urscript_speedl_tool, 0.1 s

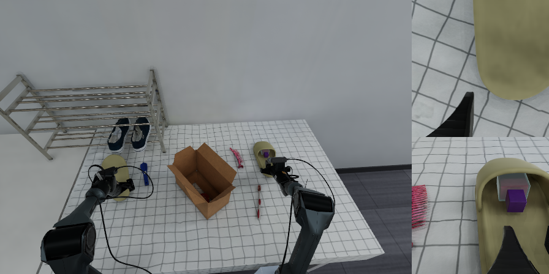R 344 861 602, -6 45 89, 100 0 7, 34. L -390 845 425, -17 93 32, 90 1 43, 99. Camera 926, 1 74 67, 100 -1 0

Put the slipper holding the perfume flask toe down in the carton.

speedl(in_tool([-0.016, -0.001, -0.029, 0.01, -0.06, -0.04]), a=5) # right
rq_move(166) # right
speedl(in_tool([0.000, 0.000, 0.000, 0.00, 0.00, 0.00]), a=5) # left
rq_move(1) # left
